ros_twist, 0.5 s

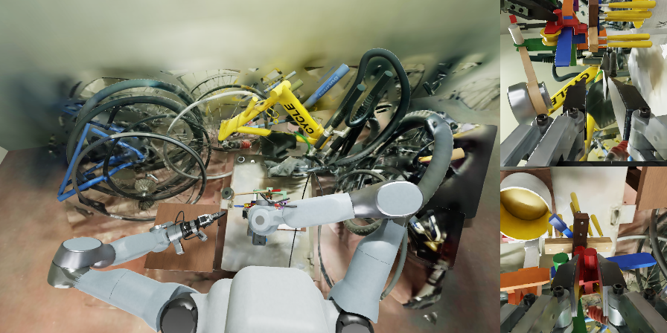R 355 55 227, 35 17 -92, -3 99 17, 16. L 357 179 173, 44 -90 2, 3 0 -100, 19. Camera 79 34 1187, 46 3 -89, 5 -100 -1

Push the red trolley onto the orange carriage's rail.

right_twist: {linear: {x: 0.000, y: -0.028, z: 0.000}, angular: {x: 0.00, y: 0.00, z: 0.00}}
right_gripper: {position: 0.017}
left_twist: {linear: {x: 0.000, y: 0.000, z: 0.000}, angular: {x: 0.00, y: 0.00, z: 0.00}}
left_gripper: {position: 0.019}
